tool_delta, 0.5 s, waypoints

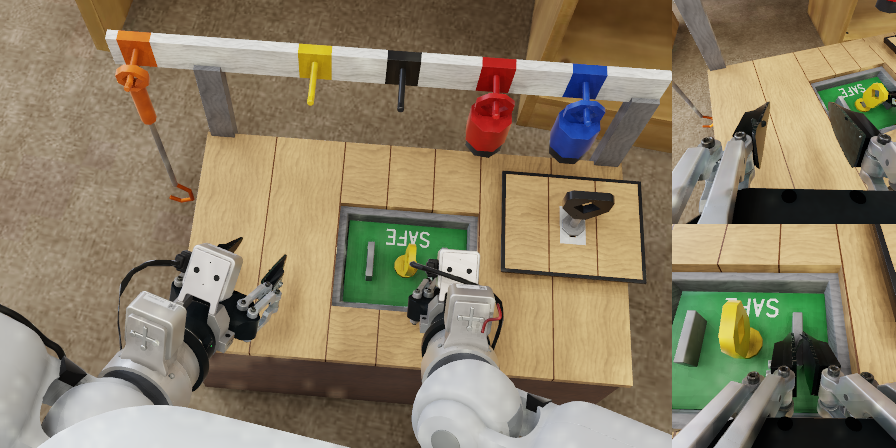R 129 965 357, 5 68 73, 100 1 -8, 8. L -80 842 326, 35 57 74, 91 -1 -42, 51. Camera 1184, 0 92 39, 100 0 0

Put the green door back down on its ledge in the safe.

R488500512500497500492 L500500500500501501501
